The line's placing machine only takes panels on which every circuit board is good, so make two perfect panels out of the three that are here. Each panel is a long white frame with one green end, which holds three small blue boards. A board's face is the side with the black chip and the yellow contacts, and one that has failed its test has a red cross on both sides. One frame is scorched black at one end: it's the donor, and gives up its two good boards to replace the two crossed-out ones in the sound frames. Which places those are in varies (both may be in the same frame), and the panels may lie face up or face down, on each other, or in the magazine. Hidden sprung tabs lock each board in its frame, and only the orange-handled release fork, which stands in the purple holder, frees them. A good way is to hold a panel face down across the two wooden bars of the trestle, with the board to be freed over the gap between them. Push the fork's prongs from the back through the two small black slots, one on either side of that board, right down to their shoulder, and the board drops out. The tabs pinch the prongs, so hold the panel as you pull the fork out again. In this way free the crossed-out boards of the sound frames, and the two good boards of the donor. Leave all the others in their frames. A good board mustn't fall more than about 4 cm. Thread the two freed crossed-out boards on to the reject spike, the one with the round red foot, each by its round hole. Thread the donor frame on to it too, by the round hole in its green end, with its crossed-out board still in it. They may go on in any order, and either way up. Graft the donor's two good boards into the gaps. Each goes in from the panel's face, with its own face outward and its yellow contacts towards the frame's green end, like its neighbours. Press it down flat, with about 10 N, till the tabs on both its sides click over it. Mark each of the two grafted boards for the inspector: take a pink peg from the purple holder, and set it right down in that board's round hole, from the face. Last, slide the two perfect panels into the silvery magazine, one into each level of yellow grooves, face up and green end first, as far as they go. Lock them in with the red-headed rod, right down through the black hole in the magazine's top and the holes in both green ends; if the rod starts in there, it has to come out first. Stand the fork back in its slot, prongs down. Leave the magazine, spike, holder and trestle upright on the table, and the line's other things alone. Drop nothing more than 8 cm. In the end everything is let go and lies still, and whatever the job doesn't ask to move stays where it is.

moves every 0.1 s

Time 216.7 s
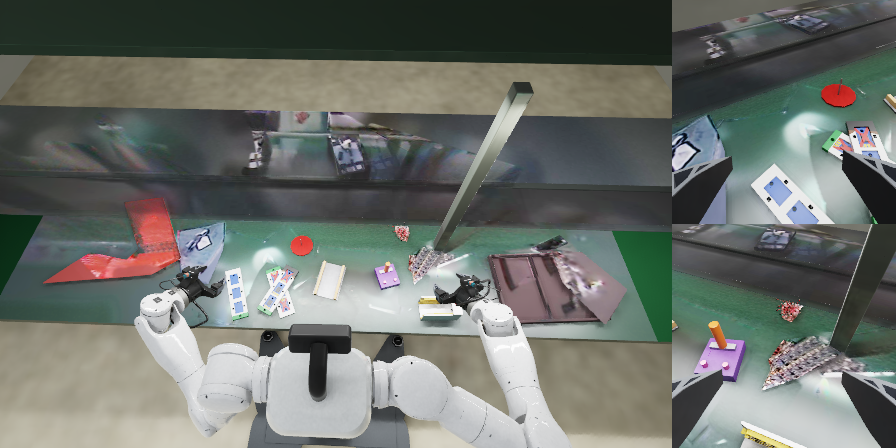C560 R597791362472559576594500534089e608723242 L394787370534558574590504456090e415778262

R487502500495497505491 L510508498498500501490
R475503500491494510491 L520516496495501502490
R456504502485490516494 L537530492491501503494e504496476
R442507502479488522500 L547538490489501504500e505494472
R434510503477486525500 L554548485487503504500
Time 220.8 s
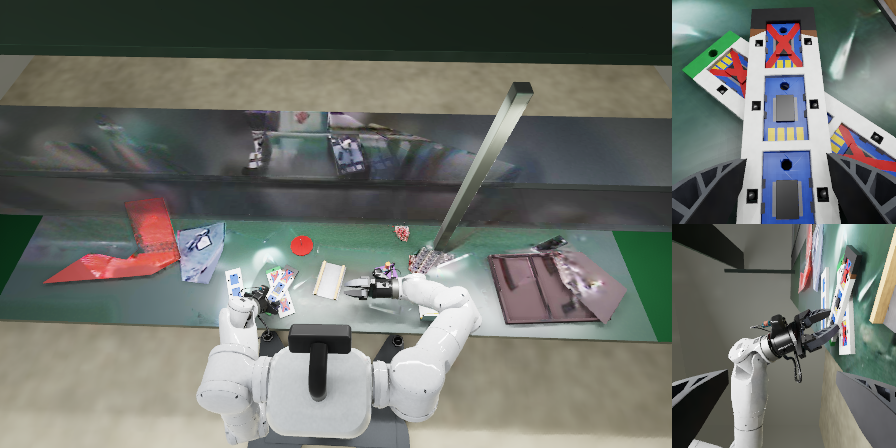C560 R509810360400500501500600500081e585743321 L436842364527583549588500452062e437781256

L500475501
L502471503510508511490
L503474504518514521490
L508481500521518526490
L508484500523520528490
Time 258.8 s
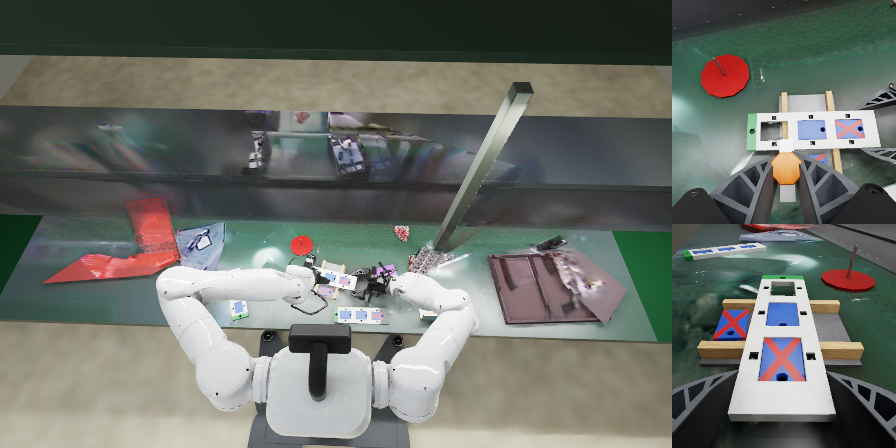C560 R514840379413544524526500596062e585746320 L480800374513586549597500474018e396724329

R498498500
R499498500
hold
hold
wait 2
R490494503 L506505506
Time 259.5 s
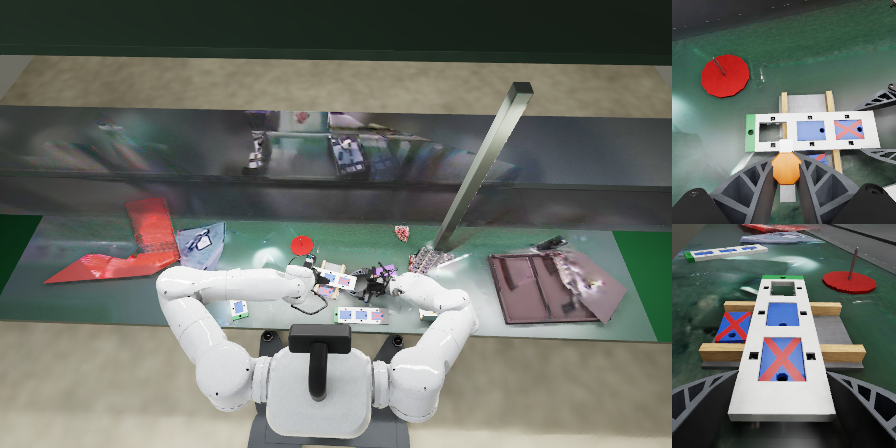C560 R513839379413543524526500597062e584745321 L480801374513586549597500474018e397725330

R479488505 L513509512
R466485507500500499490 L522518518500500499490
R459486509 L528526523
R469501505 L525530519500500499490
R484516502 L521529515
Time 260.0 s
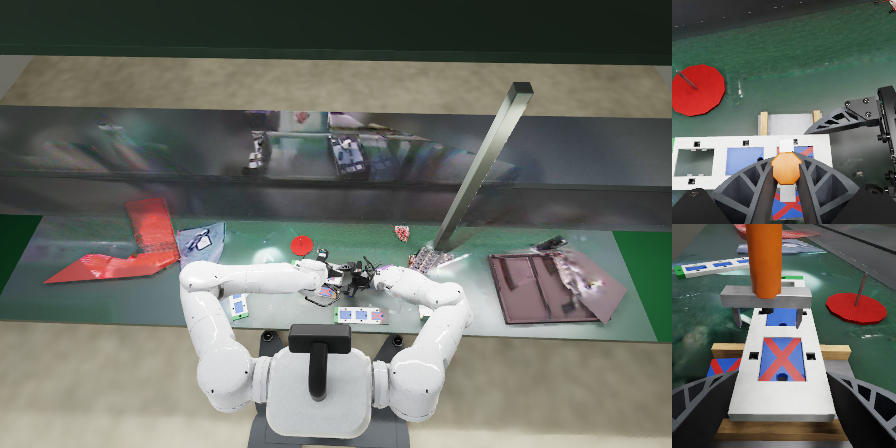C560 R499834383413544524526499597062e581744324 L490810383514586549597499475018e407729336

R497519500 L511524507
R499511500 L504518502
R500504501 L501510499
R499502500 L500503499
hold
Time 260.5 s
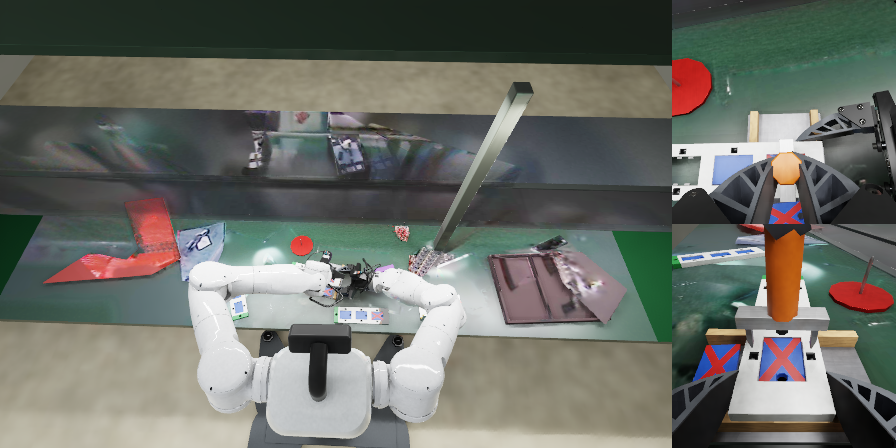C560 R499840383413544524526499596062e577747325 L493817385514586549597499475018e411733337

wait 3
L499503501500500499490
L498506501
L497507500
L498506500
L499506500
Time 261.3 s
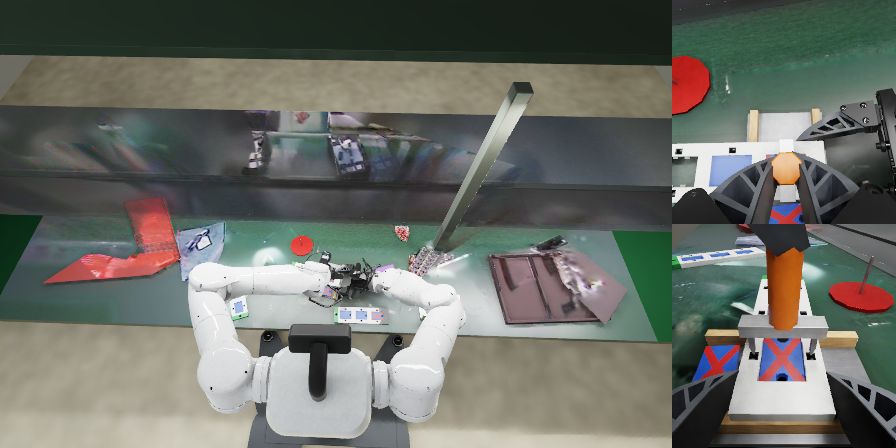C560 R498840383413544524526499596062e577748325 L493819386515586549597498475018e411734336

L500506500
L501506499
L501505500
L500504499
hold
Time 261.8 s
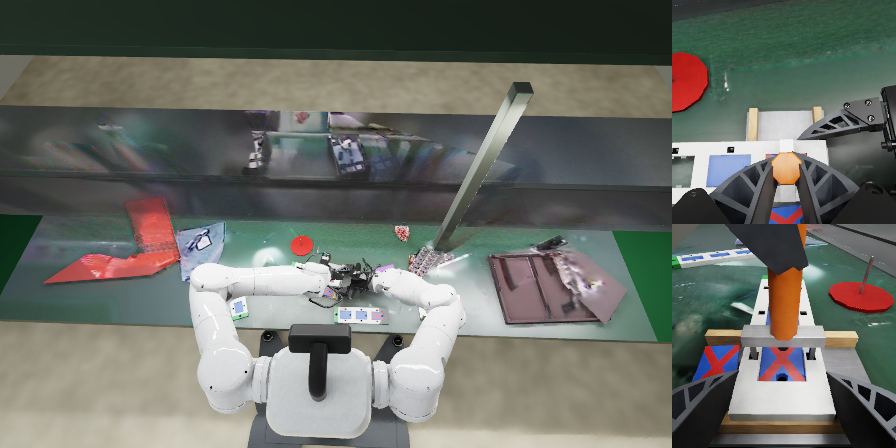C560 R498840383413544524526499596062e577748325 L493821386515586549597498475018e411735336

hold
hold
L500505500
L500508500
L500511500
L500511499
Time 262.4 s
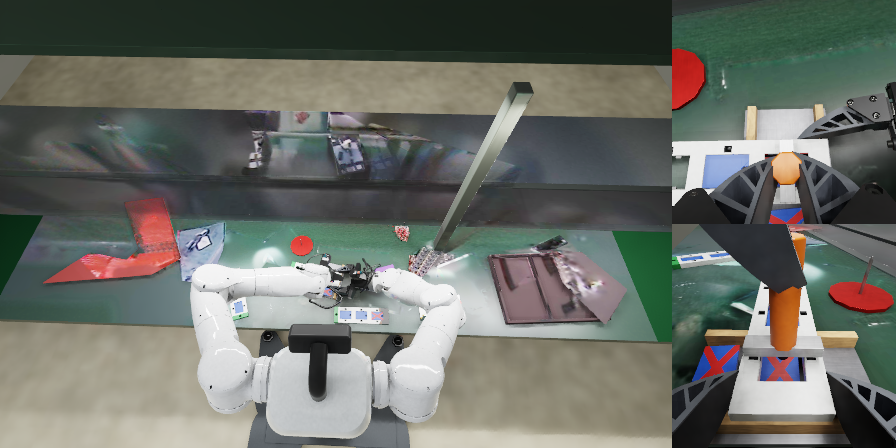C560 R498840383413544524526500596062e577748325 L493823386515586549597498475018e412736336

L500507500
L500503502
L499499502
L499496501
L499489501
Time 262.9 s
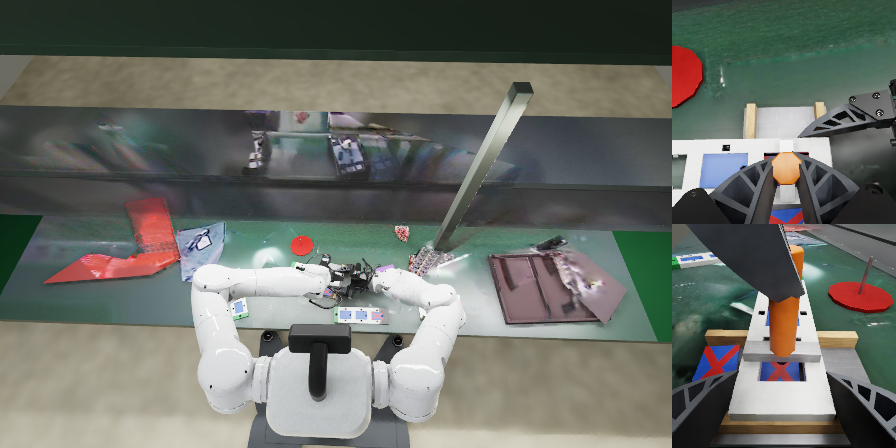C560 R498840383413544524526499596062e577748325 L492824386515586549597498475018e412736336

L500483501
L501478502
L501476502
L501484502
L499493502
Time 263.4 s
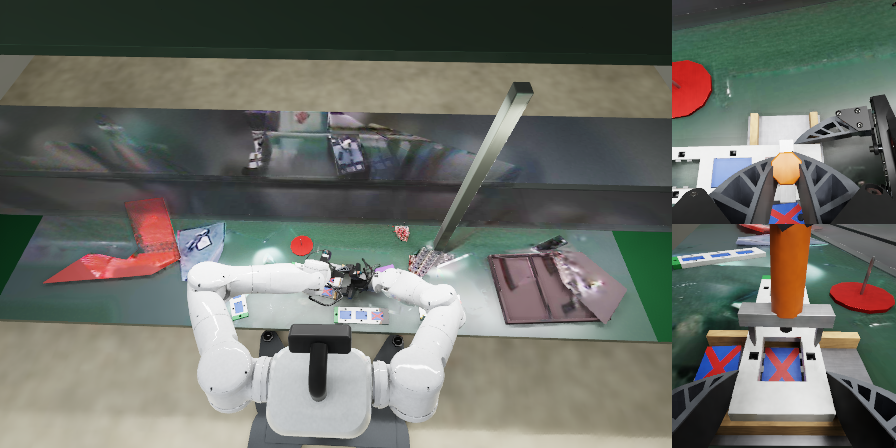C560 R498840383413544524526500597062e578747325 L493816386515586549597498474018e410732337

L499499501
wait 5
R502490499 L504490501500502500490
R503480498 L508480501500504500490
R515473492 L528476505500513499490
R525472485 L544479507500521499490
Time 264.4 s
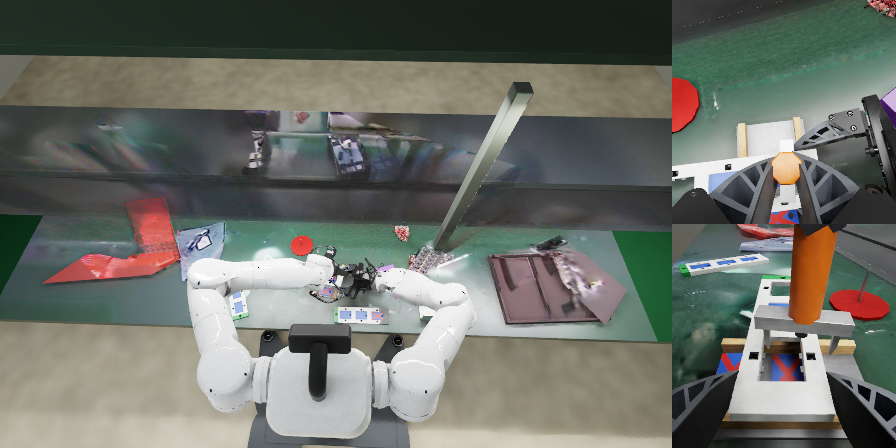C560 R503833379414545523526500597062e585741322 L500810386521587545592498461018e413729339

R540477476 L558483509501527499490
R546478472 L563487510501530499490
R551481470 L566494510500532499490
R552483469 L566499511501532499490
R551487469 L563506510501530500490
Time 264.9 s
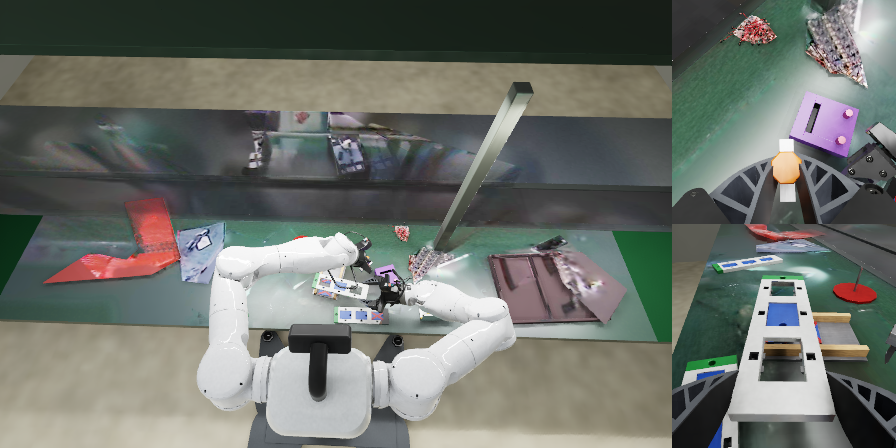C560 R527826363414545523526500597062e603731308 L533807390544586526557495418018e434725345

R550490470 L561511509500529500490
R543493475 L549517507500524500490
R537495480 L539521507501518501490
R525496487 L521523503501510501490
R518498492 L509521498501503501490
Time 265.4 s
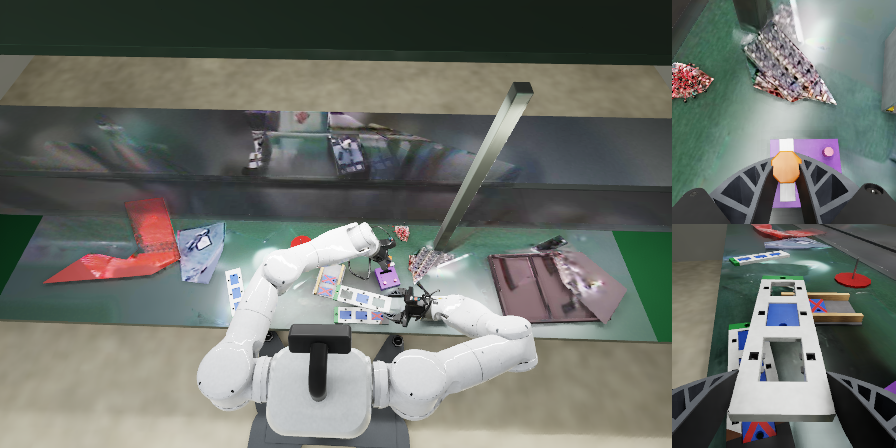C560 R546824351414545524527500596062e610726296 L552815393550586511527496404018e460726343

R507498497 L500514498
R502498500 L500505498
R499497501
R499497501
R498497502
R498497502
R498497502
R498497502
R498497502
R499497502
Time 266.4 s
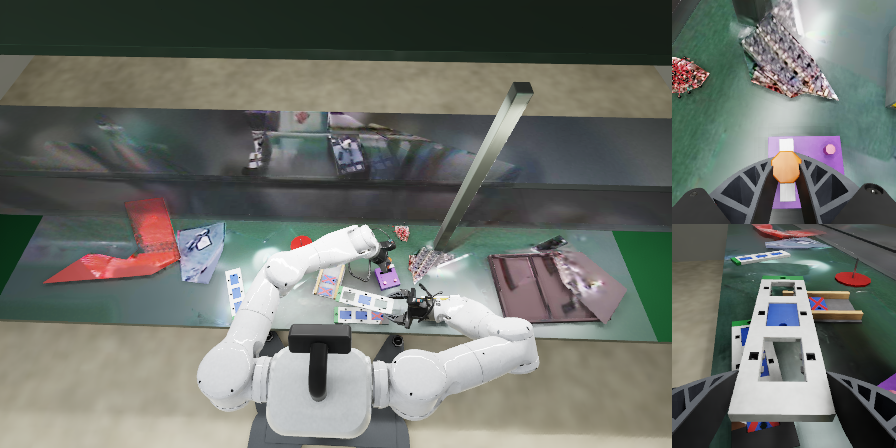C560 R547824350414545524526500596062e610726295 L552817392550586511527496404018e461728342

R499498502
R499499501
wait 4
L500504499499501499490
L500507497
L499508498
L500507499
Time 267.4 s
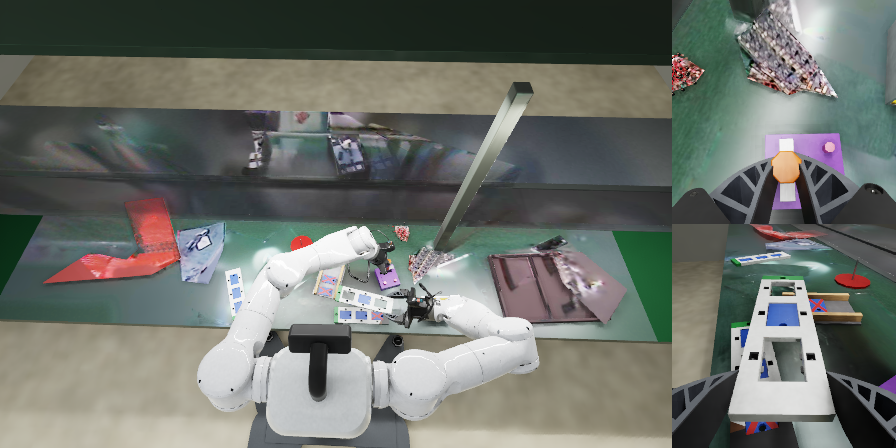C560 R547824350414544524526500596062e610726295 L552820392551586510526495404018e462729342

L500506499
L501506498
L501508499
L501511499
L501511499
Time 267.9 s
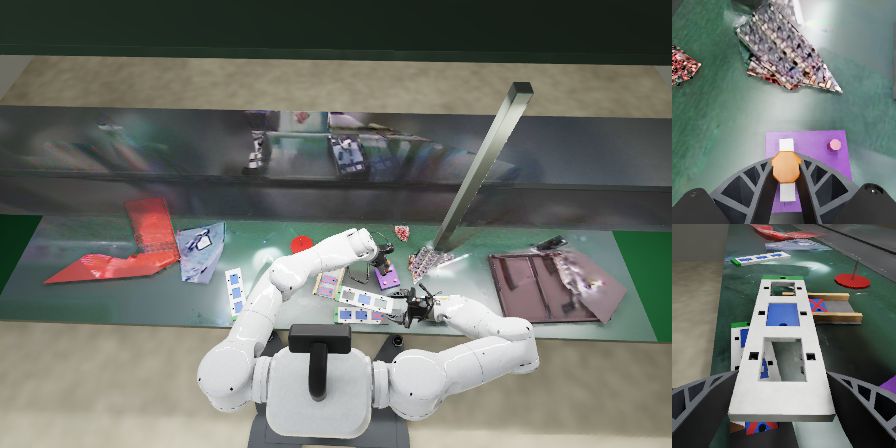C560 R547824350414544524526500596062e610726295 L552824392551586510526495404018e463732340

L501510498
L501506499
L500502499
hold
hold
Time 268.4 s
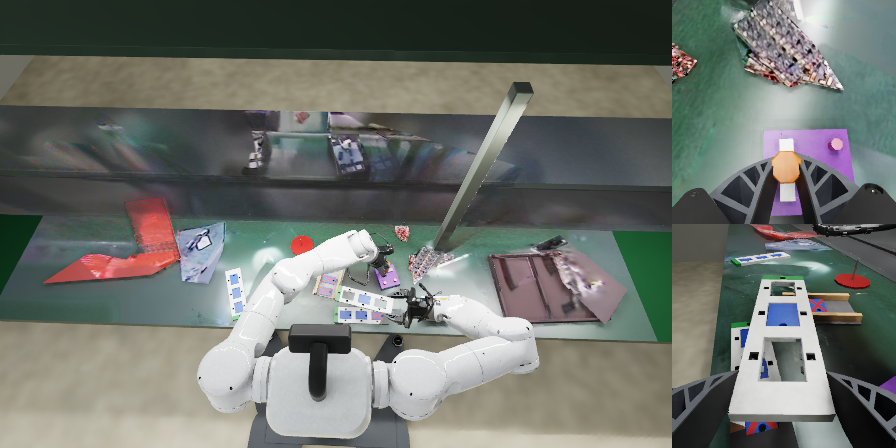C560 R547824350414544524526500596062e610726295 L552826392551586510526495404018e464733339

L500500499500500501514
L500500499500500501510
L501500500500500500507
hold
hold
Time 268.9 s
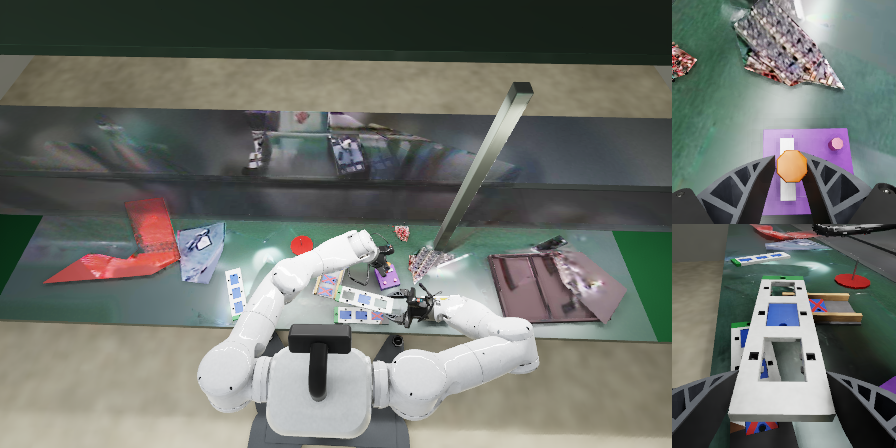C560 R547824350414544524526500596062e610726295 L552826392550586510527496404027e464732340

hold
L501488500
L500477500
L495465503506503497500
L490460503511505496500
L477465500521511493540
